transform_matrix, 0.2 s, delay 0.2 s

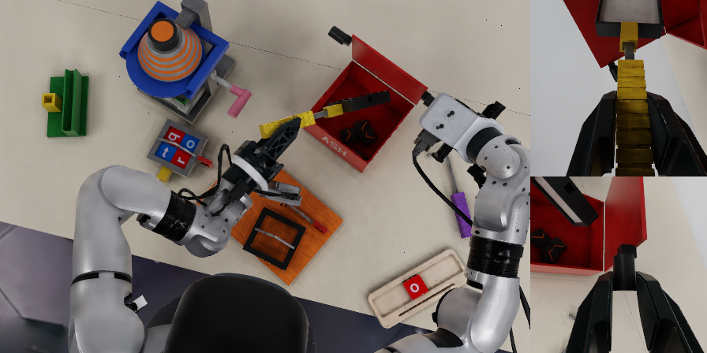R 411 -210 170, 64 46 -62, 77 -39 50, 17. L 354 -10 137, 87 -49 0, 21 37 -90, 20. Camera 85 -28 911, 23 5 -97, 21 -98 0
right matrix: 0.008 0.772 0.635 0.411 0.800 -0.386 0.459 -0.210 0.600 0.505 -0.621 0.170; gripper: 0.017
left matrix: -0.440 0.210 0.873 0.354 -0.789 0.374 -0.488 -0.010 -0.429 -0.903 0.001 0.137; gripper: 0.020

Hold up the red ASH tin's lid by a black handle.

right matrix: 0.008 0.771 0.637 0.411 0.800 -0.387 0.459 -0.210 0.600 0.506 -0.620 0.170; gripper: 0.007
left matrix: -0.430 0.226 0.874 0.354 -0.790 0.373 -0.486 -0.009 -0.436 -0.900 0.018 0.139; gripper: 0.006
